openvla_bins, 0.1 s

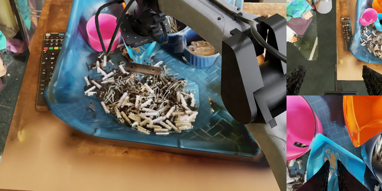R -14 -126 884, -18 26 95, 90 -33 27, 15. L -300 -114 578, 2 12 99, 100 6 -3, 94. Camera 717, 0 -55 -84

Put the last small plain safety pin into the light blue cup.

128 127 127 128 128 128 42 128 128 128 128 128 128 255
